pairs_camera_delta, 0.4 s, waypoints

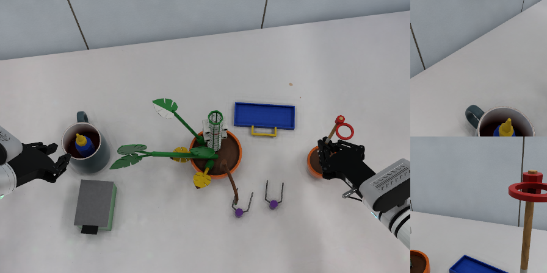R 223 13 976, -47 -58 67, 86 -47 19, 5. L -268 32 952, 39 -24 89, 81 54 -21, 27. Camera 1030, 0 -35 -94

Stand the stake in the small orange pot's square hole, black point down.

R: position x=+8 y=-4 z=+4 rotation rx=+0.1 ry=+1.1 rz=+2.7 grip=-5 | L: position x=+1 y=+0 z=+0 rotation rx=-0.1 ry=+0.2 rz=+0.0 grip=+1
